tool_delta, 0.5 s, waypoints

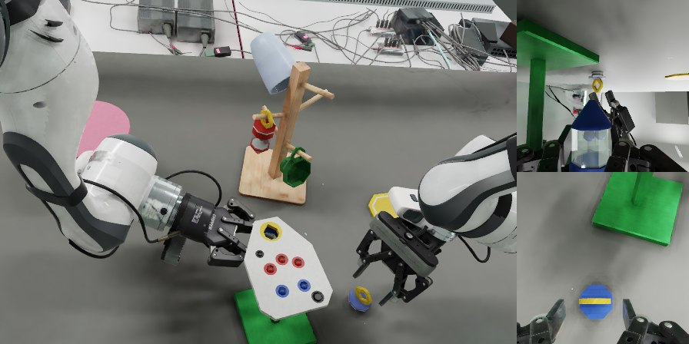R 324 726 359, -34 90 -26, -61 0 79, 62. L 108 672 399, 95 24 -20, 20 3 98, 40. Camera 787, 11 75 65, 99 -14 0

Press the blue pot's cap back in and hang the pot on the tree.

R499501522501499500499 L500500500500500500460
